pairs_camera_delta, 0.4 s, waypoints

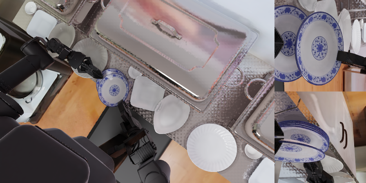R -72 50 796, -35 -66 66, -49 -47 -73, 4. L -174 -72 870, 78 57 25, -60 80 6, 0. Camera 862, -18 -6 -98

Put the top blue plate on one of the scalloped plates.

R: position x=+21 y=+12 z=-9 rotation rx=+0.8 ry=-0.3 rz=+1.3 grip=-4 | L: position x=-17 y=-11 z=-9 rotation rx=+0.1 ry=+0.0 rz=-0.1
